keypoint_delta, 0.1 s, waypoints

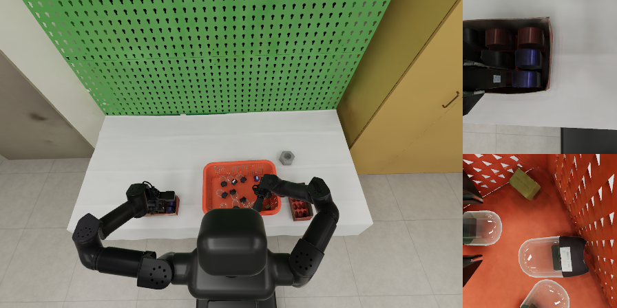R 157 1364 547, 6 98 18, -94 -1 35, 53. L -444 1278 449, 0 100 0, 2 0 -100, 22. Camera 1403, -2 85 53, 100 2 0

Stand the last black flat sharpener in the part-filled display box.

R501511501500499500500500500 L498510501503499521503500476
